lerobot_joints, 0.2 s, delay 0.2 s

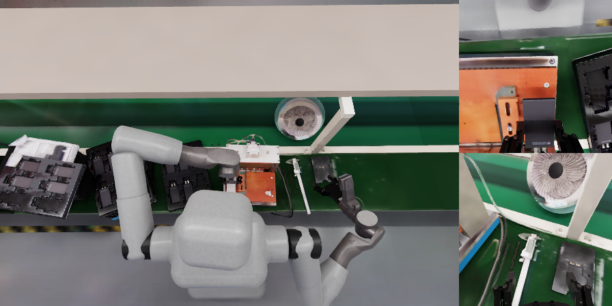R joints -41 16 61 -118 10 24 71, 263 -438 153, 76 32 -57, 38 -93 -1, 70. L joints -110 9 112 -110 -14 2 -66, 254 -34 160, 0 0 -100, 2 100 0, 41. Camera -7 -34 1206, 36 1 -93, 0 -100 -1
{"right_j1.pos": -41.1, "right_j2.pos": 15.7, "right_j3.pos": 60.6, "right_j4.pos": -118.4, "right_j5.pos": 9.9, "right_j6.pos": 24.0, "right_j7.pos": 71.2, "right_grip.pos": 100, "left_j1.pos": -110.3, "left_j2.pos": 8.6, "left_j3.pos": 112.4, "left_j4.pos": -110.2, "left_j5.pos": -14.3, "left_j6.pos": 2.4, "left_j7.pos": -65.6, "left_grip.pos": 59}

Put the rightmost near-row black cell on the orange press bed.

{"right_j1.pos": -41.1, "right_j2.pos": 15.7, "right_j3.pos": 60.6, "right_j4.pos": -118.4, "right_j5.pos": 9.9, "right_j6.pos": 24.0, "right_j7.pos": 71.2, "right_grip.pos": 100, "left_j1.pos": -109.7, "left_j2.pos": -3.2, "left_j3.pos": 110.9, "left_j4.pos": -99.1, "left_j5.pos": -18.3, "left_j6.pos": 2.5, "left_j7.pos": -66.1, "left_grip.pos": 43}
